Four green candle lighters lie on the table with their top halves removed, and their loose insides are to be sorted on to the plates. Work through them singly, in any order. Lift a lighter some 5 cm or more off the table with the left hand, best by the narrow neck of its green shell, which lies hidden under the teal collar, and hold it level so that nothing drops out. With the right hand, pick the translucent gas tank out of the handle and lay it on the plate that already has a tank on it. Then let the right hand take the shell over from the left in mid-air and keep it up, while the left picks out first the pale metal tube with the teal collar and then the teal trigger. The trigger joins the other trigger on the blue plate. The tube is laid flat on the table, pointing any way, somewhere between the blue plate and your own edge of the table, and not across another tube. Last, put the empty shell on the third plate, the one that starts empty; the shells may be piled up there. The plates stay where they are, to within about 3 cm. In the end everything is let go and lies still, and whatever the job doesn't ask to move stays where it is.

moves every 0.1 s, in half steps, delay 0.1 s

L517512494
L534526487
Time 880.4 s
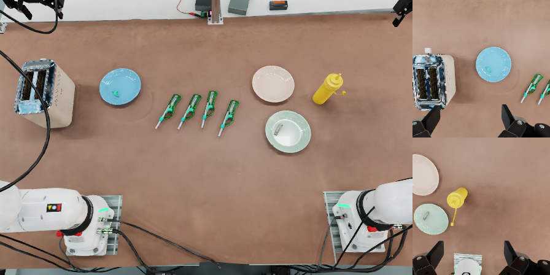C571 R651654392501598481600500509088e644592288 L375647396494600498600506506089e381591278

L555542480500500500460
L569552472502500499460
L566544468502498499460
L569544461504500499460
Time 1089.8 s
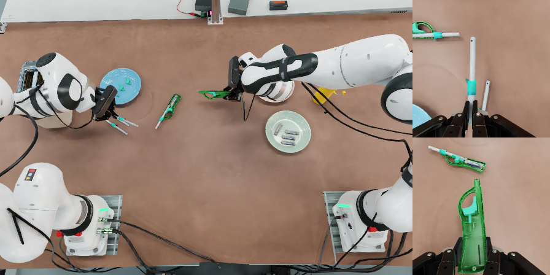C571 R516744384445583503506500600038e615618320 L396740353524597490459500409008e370592278

L433566449497518497492
L446576450497514495492
L468566457496510493492
L487568464496506493492
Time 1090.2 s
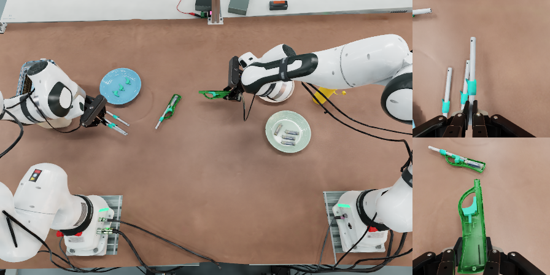C571 R516744384445583503506500600038e615618320 L384747349522597488453500412008e364594280

L494568470497504495492
L498562476
L503556479
L506536484
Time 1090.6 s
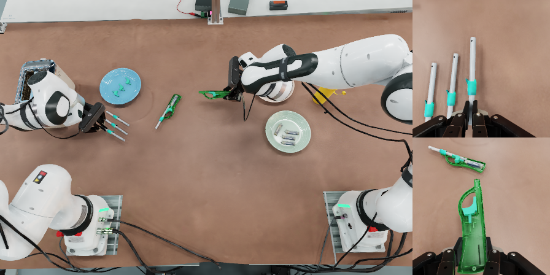C571 R516744384445583503506500600038e615618320 L382756346524596487451501413008e354598285

L505522488
L502510493499500502514
L498504494499500502511
L498504492499500504511
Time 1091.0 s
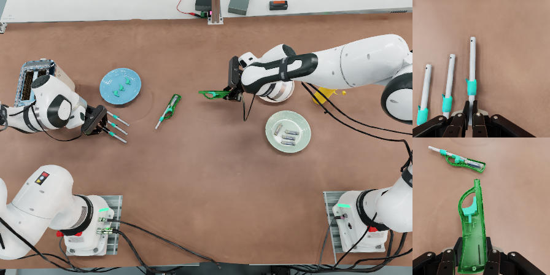C571 R516744384445583503506500600038e615618320 L383759346526596487451501413012e351601288

L498504492
L500504492
L500502492
L498500494
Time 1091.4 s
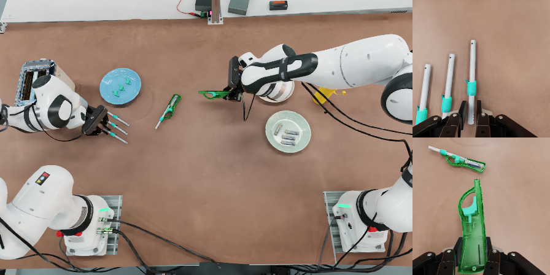C571 R516744384445583503506500600038e615618320 L383759346525596486451501413019e351601289

L497500495
L495498495
L495498495
L497498495
L497498495
L502476499
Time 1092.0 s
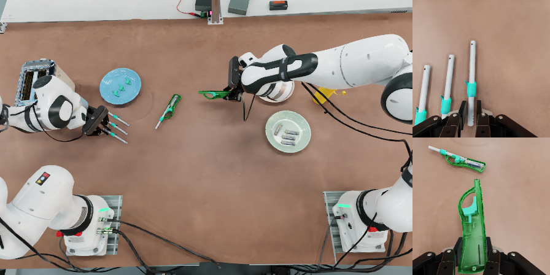C571 R516744384445583503506500600038e615618320 L383760345525596486451500413019e352601288

L509456504
L537432515500498500527
L560418517498500501527
L572424521496498501527
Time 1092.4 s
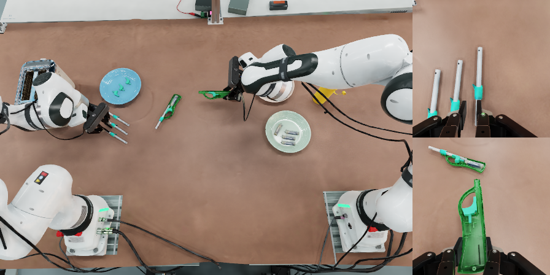C571 R516744384445583503506500600038e615618320 L387754347525596488452501412025e355599286

L576436522496496501515
L575446528498492499500
L557458527497490495500
L562460531496488493500
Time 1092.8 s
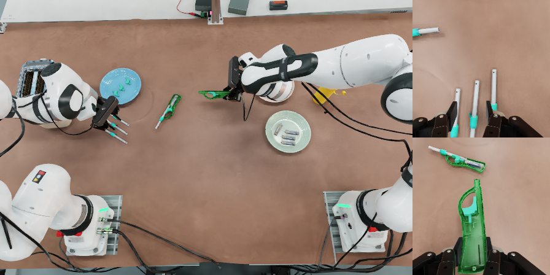C571 R516744384445583503506500600038e615618320 L399746350523596488454500411046e365594282

L569460536496486491500
L587456541497486488500
L580460537497490488500
L588460537497490488500
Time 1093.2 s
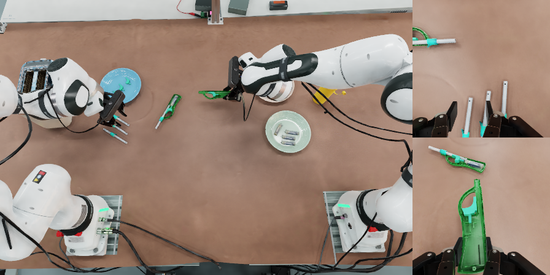C571 R516744384445583503506500600038e615618320 L407742353525596489459500409046e368594283

L593462540497488488500
L604460543496486486500
L588464537495488487500
L591466538494488485500
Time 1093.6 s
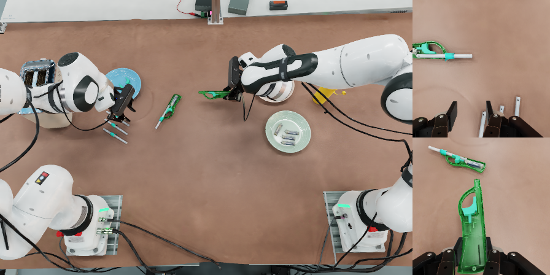C571 R516744384445583503506500600038e615618320 L416739357525596491463501407046e370594284

L595468539494486483500
L606468543493484481500
L592472536493488481500
L596474537493488481500
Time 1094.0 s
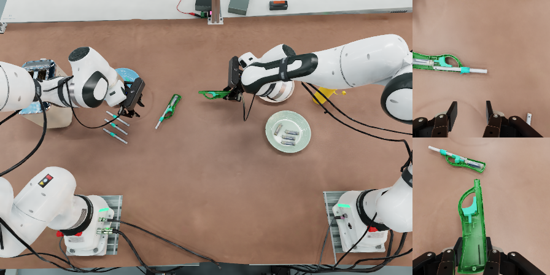C571 R516744384445583503506500600038e615618320 L429736361527596493469502405046e372595287

L597476539493488481500
L606476543493486481500
L591480538494488483500
L593482540494488483500
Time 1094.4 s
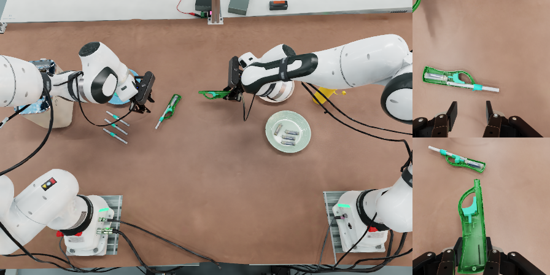C571 R516744384445583503506500600038e615618320 L440733365531595494475502403046e373596290

L594484542494488485500
L601484546494486485500
L587488539494490485500
L589488539494490485500
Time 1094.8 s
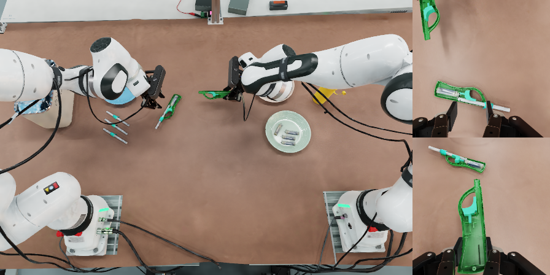C571 R516744384445583503506500600038e615618320 L450731368533594496480502402046e375598294

L589490541494488485500
L599492547495486487500
L582494538493490487500
L589496539493490487500
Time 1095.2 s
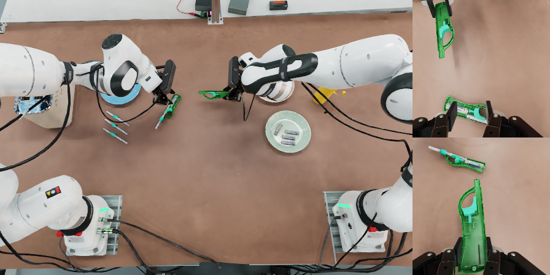C571 R516744384445583503506500600038e615618320 L461729372536593498486503401046e377600299

L589498541493488487500
L596500545493486487500
L580502539493490489500
L584506538493490489500
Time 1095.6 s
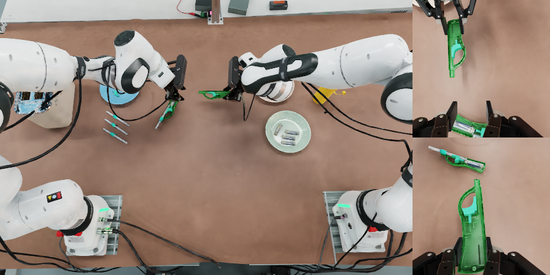C571 R516744384445583503506500600038e615618320 L473727376538592499491503400046e381603303

L583508540493488489500
L583510540493488489500
L578510538494490491500
L556512531492492492500
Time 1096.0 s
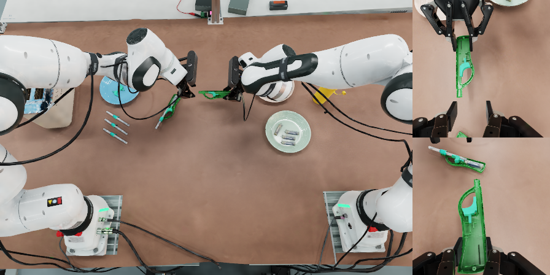C571 R516744384445583503506500600038e615618320 L484726379541591501496503400046e385606307

L545516530492494494500
L538518527492494494500
L536520526494494493500
L535518522494494493500
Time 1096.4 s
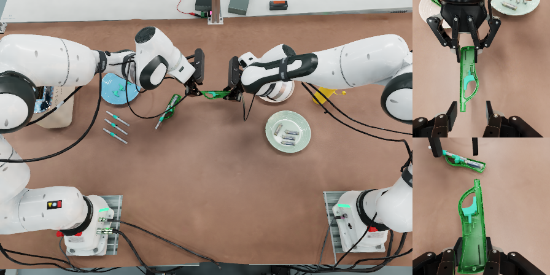C571 R516744384445583503506500600038e615618320 L490726380542591502498503400046e388609310

L532518521495494495500
L528518520493494496500
L526518522493494496500
L526518522495494495500
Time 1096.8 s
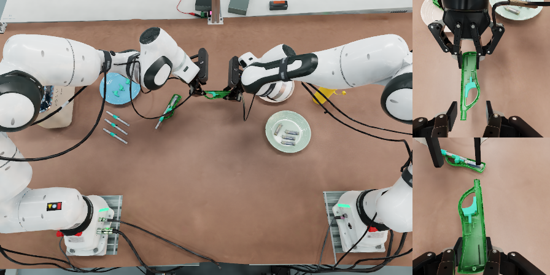C571 R516744384445583503506500600038e615618320 L494727381543590502500502400046e390610311

L522518521495496495500
L517520518495496495500
L513518517493498496500
L509518518493498498500
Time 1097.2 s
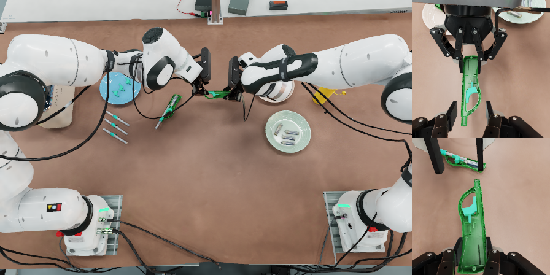C571 R516744384445583503506500600038e615618320 L496727382543590503501502400046e391611312

L506518517495498497500
L506518515495498497500
L505516511493498498500
L504512509
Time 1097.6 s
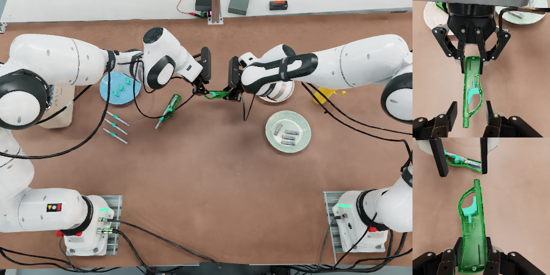C571 R516744384445583503506500600038e615618320 L497728383544590502502502400046e391612313

L503506505
hold
L499496498
L497494495
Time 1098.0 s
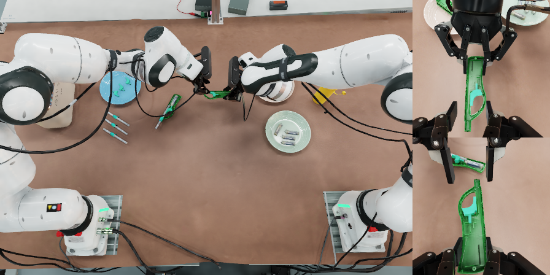C571 R516744384445583503506500600038e615618320 L497730384545589500503499400046e391615316

L497494495
L497494495
L495494495
L495494495
L495494495
L495494495
L495496495
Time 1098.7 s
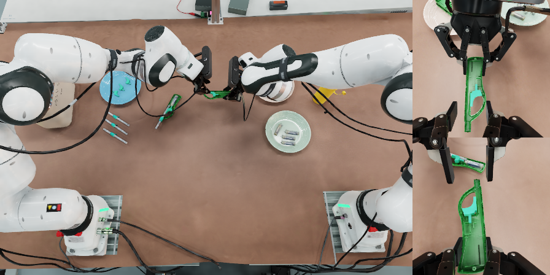C571 R516744384445583503506500600038e615618320 L498729384545589500502499400046e391615316

L495500495
L497502495
L497504497
hold
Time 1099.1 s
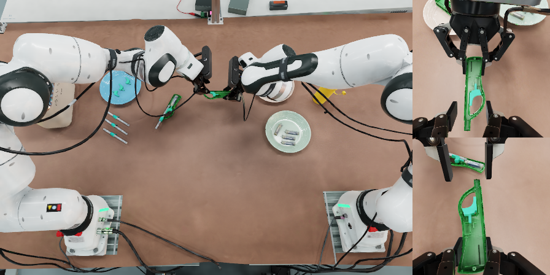C571 R516744384445583503506500600038e615618320 L497729384544590500502499400046e391614315

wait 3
L513514503
L525528502501498498500
L532534502
L538542503
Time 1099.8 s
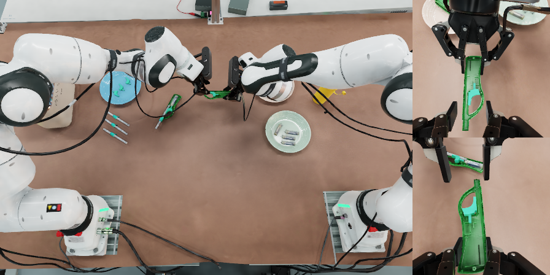C571 R516744384445583503506500600038e615618320 L498730383544590500503499400046e392614315

L538546504
L536544509
L534540512501500496500
L531532517
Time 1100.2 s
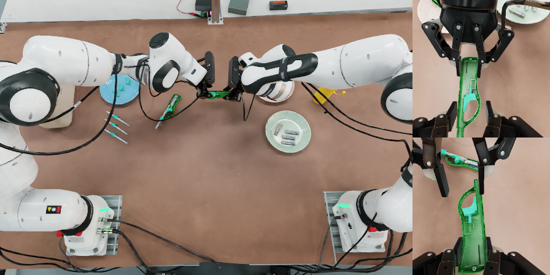C571 R516744384445583503506500600038e615618320 L500734382544590501503499400046e394616316

L529530517
L527530518
L527532516
L527530516
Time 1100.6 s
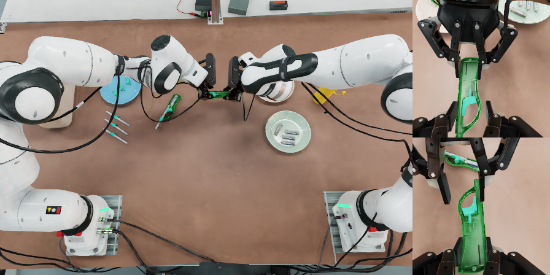C571 R516744384445583503506500600038e615618320 L501736382545589501503499400046e395618318

L524526514
L524522514
L522518515
L521516515
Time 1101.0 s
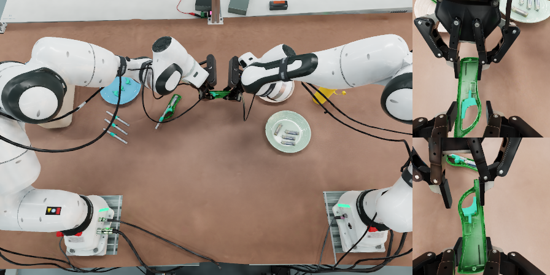C571 R516744384445583503506500600038e615618320 L502738382545589501503499400046e396619318

L521516515
L520516513
L518516512
L515512509
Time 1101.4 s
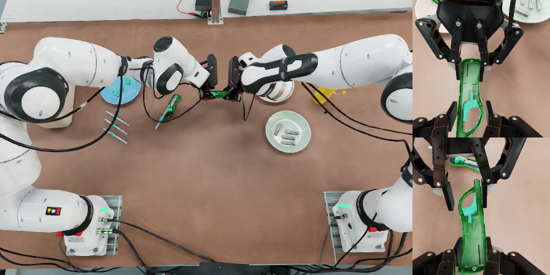C571 R516744384445583503506500600038e615618320 L503739383545589501503500400046e396620319

L508506506499500498460
L503500503500500500460
L498496501500500500460
L496494499501500502469
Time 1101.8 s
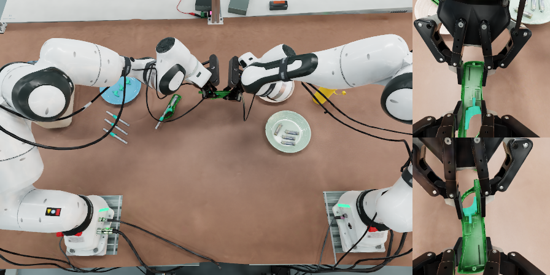C571 R516744384445583503506500600038e615618320 L505741384546589501503499400027e397623321

L495494497501500502478
L495496495501500502478
L495496495501500502478
L495496495
L495496495
L495496495
L493496496
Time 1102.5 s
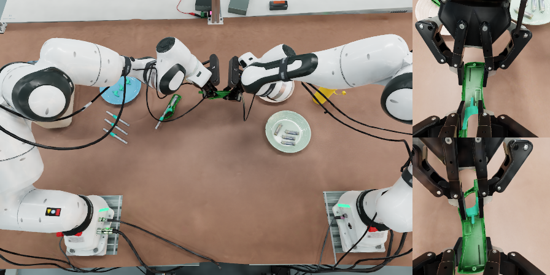C571 R516744384445583503506500600038e615618320 L505740384546589501503500400022e397623321

L493498496
L493500496
L495502495
L497502497
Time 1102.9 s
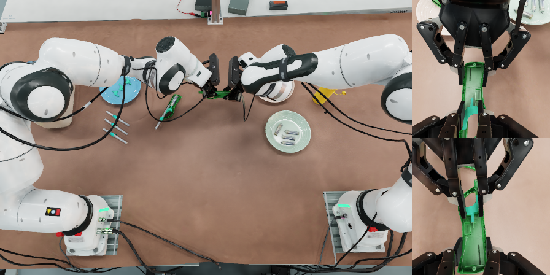C571 R516744384445583503506500600038e615618320 L505740384546589502503500400022e397622320

hold
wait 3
L494488500
L486478502
L466464503
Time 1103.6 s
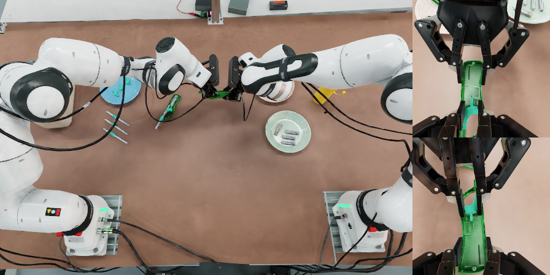C571 R516744384445583503506500600038e615618320 L504740384545589502503500400022e397621320

L445456504
L422454502
L407458501499504496490
L415466497498506494490
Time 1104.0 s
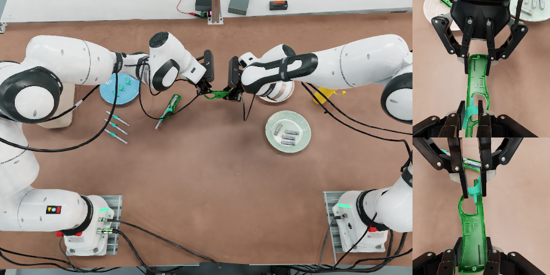C571 R516744384445583503506500600038e615618320 L497735386544590503505501400022e393617318

L414474496498514494490
L416478495497520495490
L415478497498524492490
L442480499498518492490
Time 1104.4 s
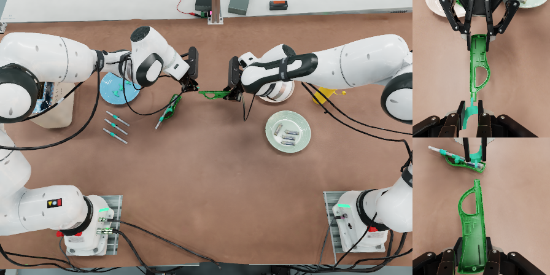C571 R516744384445583503506500600038e615618320 L483732386543590500499500400022e384613315

L440480499499520490490
L438482500499522490490
L428482500499524490490
L443482503499518490490
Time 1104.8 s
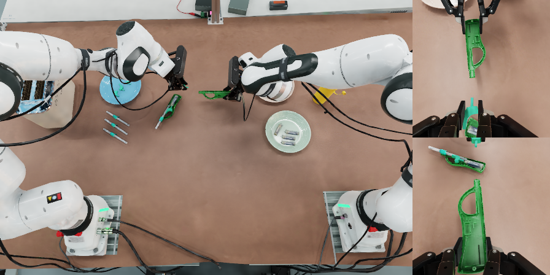C571 R516744384445583503506500600038e615618320 L469732387543590494488499401022e375612314

R511498501 L441482505499520490490
R519496503 L439484505499522490490
R528492503 L431484506499526488490
R527492501 L451484509501520487490
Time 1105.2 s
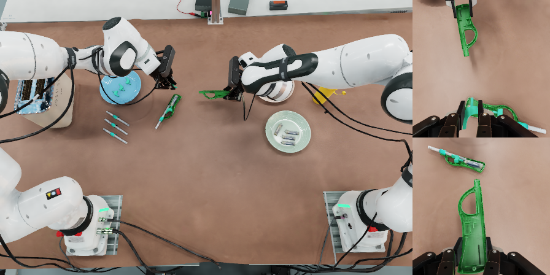C571 R516744385445583503507500600038e616618320 L459732387542590490481498402022e369612313

R540488502500494500490 L445486512501520487490
R548482502499486498490 L446490514500522485490
R559478503499480498490 L436492515500526485490
R551478499499482498490 L455490518500520485490
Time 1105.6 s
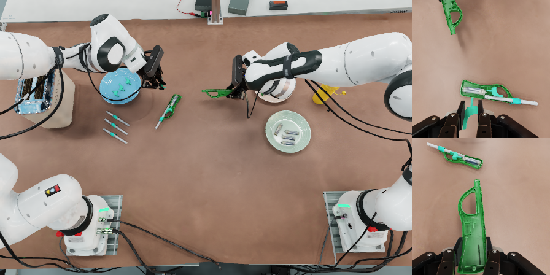C571 R520745386445583503504500600038e618618321 L447733387541590485472497404022e364612311

R561474503499478498490 L452492523502520485490
R569472503499474496490 L449498526502522485490
R578472507499468496490 L439502526502526485490
R566474506499476496490 L456502528502522485490
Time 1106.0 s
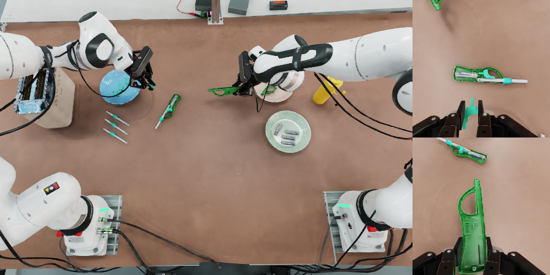C571 R527743389445584497494500600038e623616322 L435733387539590481463496407022e360612310

R569474513499474498490 L450508532502522483490
R572476516501470498490 L446516531502524485490
R580476521501466498490 L436520531502526485490
R565478518499474498490 L454516531502520485490
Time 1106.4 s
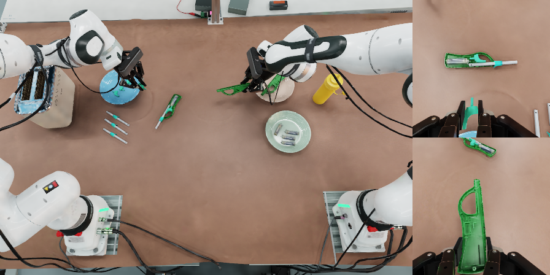C571 R537741391447584491482499598038e628615322 L425736388538589476454496411022e355615311

R568480524499472498490 L452520531502520485490
R571482527499470498490 L448528532502522485490
R578482531501464496490 L440536532502526485490
R587486539499462498490 L440544532502524483490
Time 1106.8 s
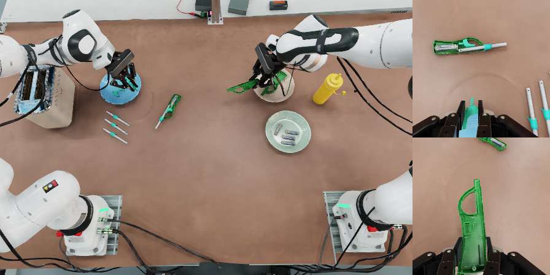C571 R547740395450585484468499595038e632615323 L414740389536589472446495416022e351618312

R590492543499462498490 L448550532502520483490
R584498544499464498490 L459552531502518483490
R580508545499462498490 L475552529502512485490
R578516546498460501490 L486550526504508484490
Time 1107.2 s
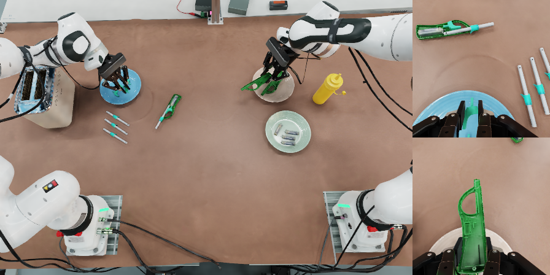C571 R561738400455586476452499588038e636617325 L404747390535588468439495421022e348624315

R574518545498462501490 L494546524505506486490
R570528546498464501490 L502540524505506488490
R563532542498468501490 L507534527505504488490
R553534536498470501490 L511528528507504488490
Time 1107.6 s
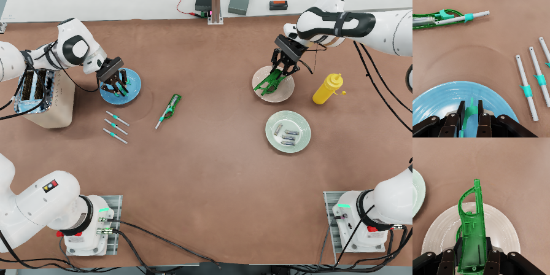C571 R573741406461587469437499578038e639623330 L400753390535587466438495422022e345628317

R534524526498478501490 L514522529507504488490
R524524521498486501490 L516516529508504490490
R518520514498490501490 L516512529508504490490
R517520510498492499490 L516508529508504490490
